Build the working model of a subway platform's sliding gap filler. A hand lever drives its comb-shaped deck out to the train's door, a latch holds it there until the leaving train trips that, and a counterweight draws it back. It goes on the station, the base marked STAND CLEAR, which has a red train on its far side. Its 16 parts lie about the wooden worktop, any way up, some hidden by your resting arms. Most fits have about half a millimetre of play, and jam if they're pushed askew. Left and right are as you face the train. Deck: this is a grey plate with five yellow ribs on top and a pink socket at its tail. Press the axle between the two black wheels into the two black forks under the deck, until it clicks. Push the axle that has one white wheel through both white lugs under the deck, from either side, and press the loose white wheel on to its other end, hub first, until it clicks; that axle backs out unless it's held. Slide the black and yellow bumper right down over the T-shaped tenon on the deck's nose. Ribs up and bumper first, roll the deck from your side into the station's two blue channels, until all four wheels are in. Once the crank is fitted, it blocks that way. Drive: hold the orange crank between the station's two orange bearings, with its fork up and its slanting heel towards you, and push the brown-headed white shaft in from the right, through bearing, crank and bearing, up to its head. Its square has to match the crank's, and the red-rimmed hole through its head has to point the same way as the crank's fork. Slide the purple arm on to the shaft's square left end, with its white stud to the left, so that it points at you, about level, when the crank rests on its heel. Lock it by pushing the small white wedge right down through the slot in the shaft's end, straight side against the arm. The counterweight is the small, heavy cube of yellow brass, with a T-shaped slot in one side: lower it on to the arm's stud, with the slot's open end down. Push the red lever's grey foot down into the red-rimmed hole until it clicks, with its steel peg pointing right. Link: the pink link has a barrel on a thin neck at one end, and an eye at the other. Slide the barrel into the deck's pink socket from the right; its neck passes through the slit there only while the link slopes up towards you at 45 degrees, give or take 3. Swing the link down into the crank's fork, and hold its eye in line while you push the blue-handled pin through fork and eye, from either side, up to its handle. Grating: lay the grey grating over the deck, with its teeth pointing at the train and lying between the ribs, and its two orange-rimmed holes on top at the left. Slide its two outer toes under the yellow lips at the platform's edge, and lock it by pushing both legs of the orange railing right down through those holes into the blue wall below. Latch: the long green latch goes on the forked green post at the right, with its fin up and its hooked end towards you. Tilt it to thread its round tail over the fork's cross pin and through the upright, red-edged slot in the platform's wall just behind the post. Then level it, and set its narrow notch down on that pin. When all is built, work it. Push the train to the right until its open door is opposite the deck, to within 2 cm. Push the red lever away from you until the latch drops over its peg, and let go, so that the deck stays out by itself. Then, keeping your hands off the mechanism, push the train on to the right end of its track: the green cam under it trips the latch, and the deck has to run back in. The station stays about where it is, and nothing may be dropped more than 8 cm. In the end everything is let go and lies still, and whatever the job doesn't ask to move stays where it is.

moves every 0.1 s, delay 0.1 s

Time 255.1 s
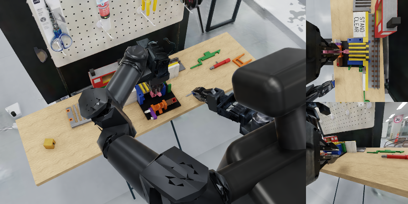C555 R544726427434535566522594473014e653684354 L504716420500600504590498544009e477650344

R478501482507501507490 L514509511497499499491
R483501488506501506490 L506508505e511489510
R486499491506501505490 L500506502e502490505
R486500491504501504490 L495503502
R489499493504501504490 L497502502
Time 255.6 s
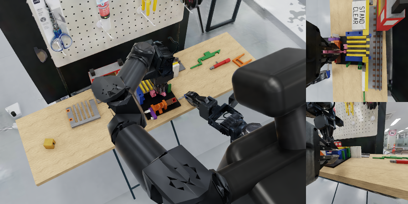C555 R535726421433518572511598486014e645689348 L509721423501600501589499545009e484647350

R491498495503501503490 L500502501
R493499496502501502490 L499501501
R493498497502501502490 Le500493503
R493499496503500502490 Le500492503
R493498496503500503490 L495498501
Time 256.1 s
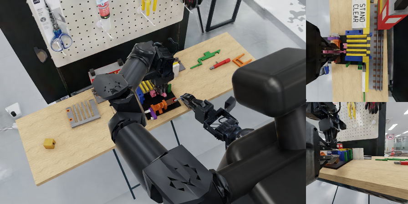C555 R532725418433511574506599491014e640691346 L509722423501600501589499545009e484646351

R494499497502500502490 L497498501
R496499498 L499499501
Re497501495 L499499502
Re498501496 L499499501
L499498501
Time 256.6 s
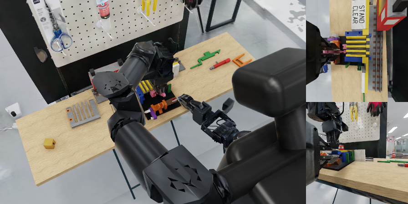C555 R530725417433507574504600494014e638692344 L509722423501600501589499545009e484645351

L498498501
L498499501
L498499501
L498499501
L498499501
L498499501
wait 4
L499499501
L498499502
L498499502
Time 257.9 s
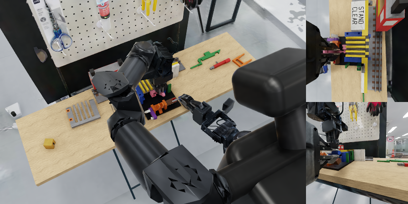C555 R530725417433507574504600494014e638692344 L508722423500600501589499545009e484644351

L499500500
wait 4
L500500500
L499500500
L498500499
L497500499
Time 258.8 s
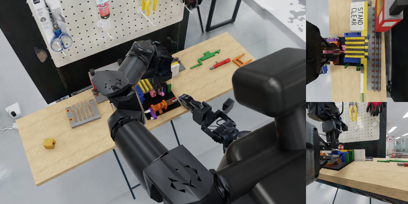C555 R530725417433507574504600494014e638692344 L507721423500600501589499545009e484644351

L498500499
L498500498
L496500498
L495500498e495495499
L495500497e494494499
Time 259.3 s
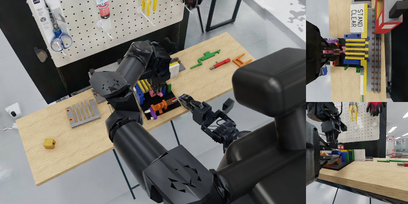C555 R530725417433507574504600494014e638692344 L506722423501600501589499545009e483644350

L493499497
L493499497
L495499498
L497499499
hold
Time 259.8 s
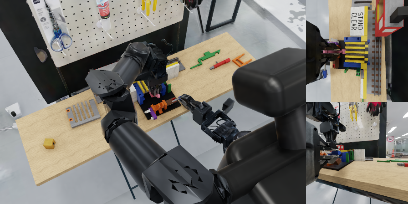C555 R530725417433507574504600494014e638692344 L503722421500600501589499545009e480643349

hold
hold
hold
L501500499505500503491
L503502497509500505491
L505504493511501505491
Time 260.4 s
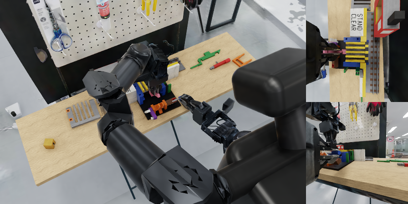C555 R530725417433507574504600494014e638692344 L503721422497600506589500546009e476643347

L504505493513501506491
L505506493514500506491
L505506493513500506491
L504505493511501505491
L504505494509501504491
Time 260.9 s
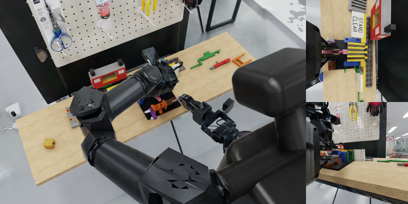C555 R530725417433507574504600494014e638692344 L504723420485594530589500545009e466649336

L504505495508500504491
L504506495507500504491
L504506495507500504491
L504506495508500504491
L504506495508500503491
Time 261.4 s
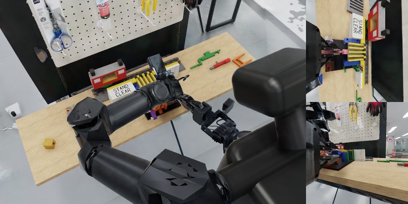C555 R530725417433507574504600494014e638692344 L504724419477586545589500545009e464653331

L504506495507501503491
L503506495506501503491
L503506496506500503491
L503505496503500501491
L503504496
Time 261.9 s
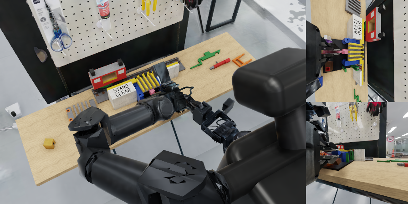C555 R530725417433507574504600494014e638692344 L505725418472578556589500545009e463657328

L501502499
L501502499
L501502499
L501502499
L501502499
L501502499
L501502499
hold
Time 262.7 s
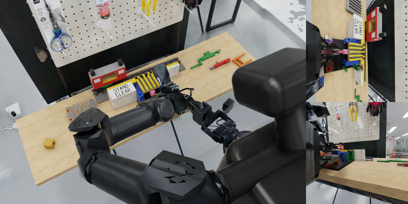C555 R530725417433507574504600494014e638692344 L505726417473578556590500544009e463657327

hold
hold
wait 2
R494502499
R489503498
R488502497
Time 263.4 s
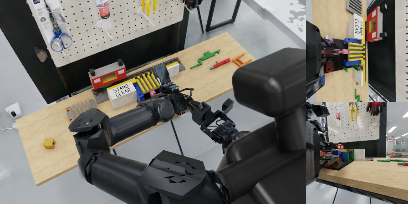C555 R529726417433508574504600494014e637692344 L505726417473578556590499544009e463657327

R490501497
R492502498
R492502498
R492501498500500501490
R491501498
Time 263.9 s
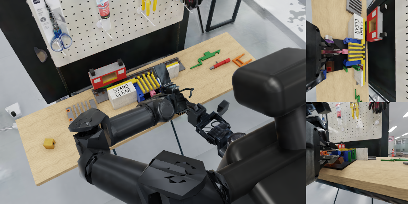C555 R525727416433507574504600493014e633693343 L505726417473578556590499545009e463657327

R492501498
R495500499
R498500499
hold
hold
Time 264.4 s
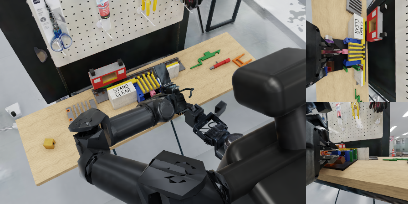C555 R522727416433507574503600493014e631694343 L505726417473578556590499545009e463657327

L501499500
L501499499
hold
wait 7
R498500500
R497499499501501500490
